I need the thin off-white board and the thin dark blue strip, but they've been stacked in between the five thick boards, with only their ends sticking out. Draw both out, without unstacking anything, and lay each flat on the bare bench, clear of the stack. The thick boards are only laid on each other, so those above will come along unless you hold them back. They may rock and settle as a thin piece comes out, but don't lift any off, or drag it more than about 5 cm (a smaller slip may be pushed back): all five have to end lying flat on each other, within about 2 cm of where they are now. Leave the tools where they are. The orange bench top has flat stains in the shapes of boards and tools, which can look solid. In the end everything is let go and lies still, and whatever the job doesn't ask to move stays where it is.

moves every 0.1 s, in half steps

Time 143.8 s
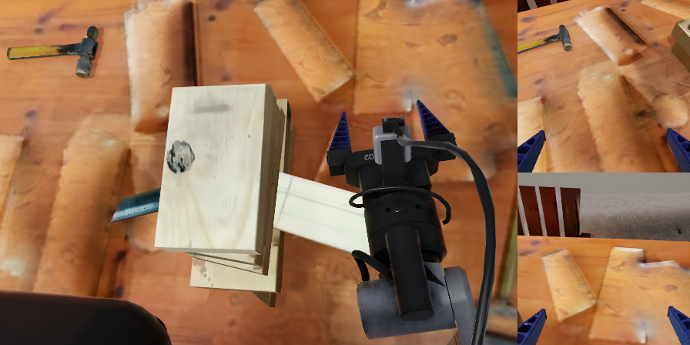C569 R505678329491523597600502508104e521673197 L347654290537558573590499455103e339611177

R496494494496492508460 L509506518492500504467
R492488490493486514460 L518514533484498507467
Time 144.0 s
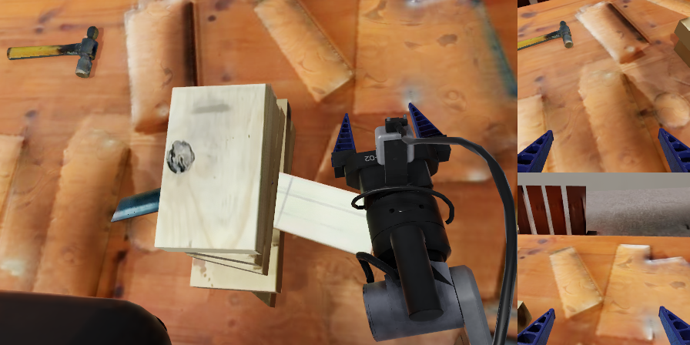C569 R504678328486525596599507512080e525671198 L348655292535561571590498457082e336607180

R485470481481476525460 L537528562479498515480
R473458471470466537479 L548540586473496519500
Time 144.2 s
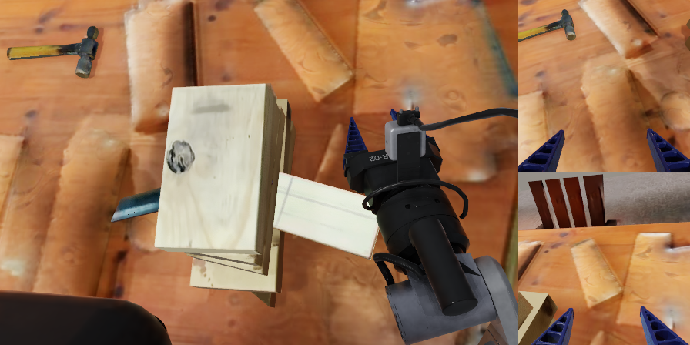C569 R501676325472532591595522522054e537666201 L351658300529569566591500460071e331598190

R465440470458470538491 L560548585483496517500
R452436468444474541500 L556552579495494516500
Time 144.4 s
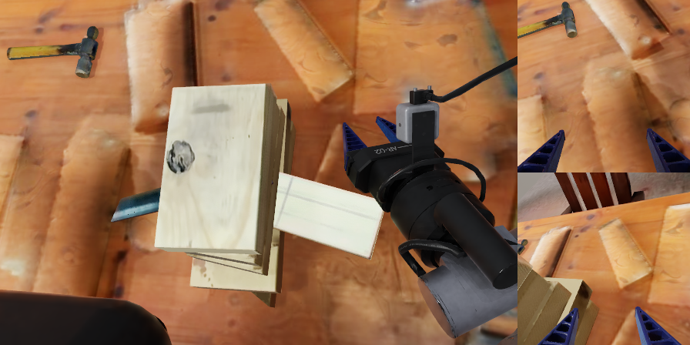C569 R496670321456543579587543525049e549658209 L356663310523574563593504463071e327590205

R435422471440482539500 L557554563502496510500
R433424475432494535500 L555552561508496506500
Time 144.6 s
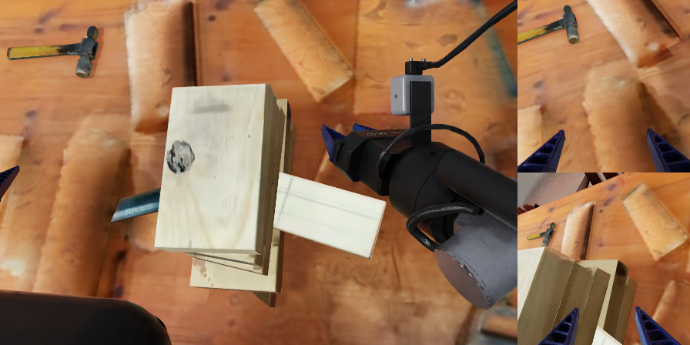C569 R488663317445554564578561515049e555650223 L361668317518573566593508465071e325588216

R419424476429508531500 L550550548512498501500
R417432480427518525500 L546542542518502499500
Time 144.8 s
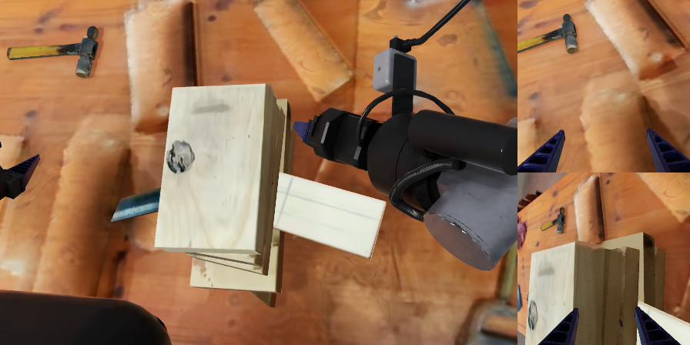C569 R480656314441563550570571492049e555644238 L365672322517569570594511467071e324590224

R411448480431526517500 L545534528520508495500
R446472495460522504500 L531518511512506495500
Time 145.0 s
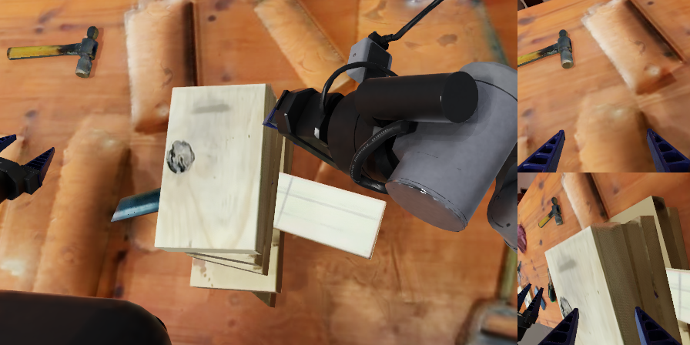C569 R472651312442571541564570469049e552637251 L369675325520564574593512465071e324591229

R433476489456526502500 L530516505512508495500
R411484486442546501500 L546510496518518491500
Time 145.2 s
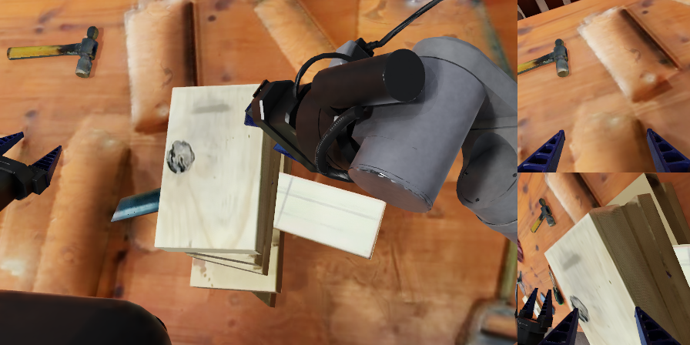C569 R465650311447577534557563447049e547633260 L372675326524559577592512462071e323592230

R395484487448550494500 L559514477517528487500
R391502487457558490500 L564514453510542490500
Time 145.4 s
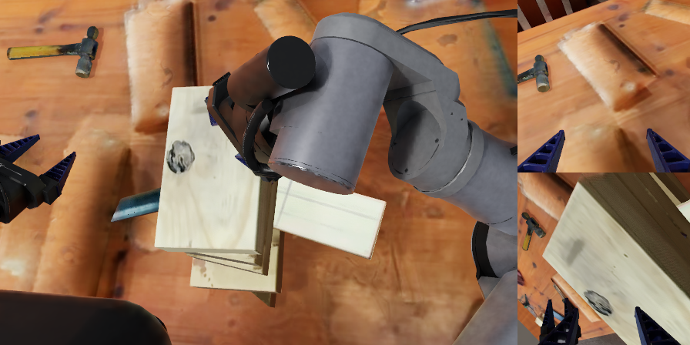C569 R454649310455584529544549425049e537626272 L379676322537553576586511451071e323595228

R387510487465562486500e386420584 L569512433506556492500
R383520486471562483500e371414568 L557508425500564494500
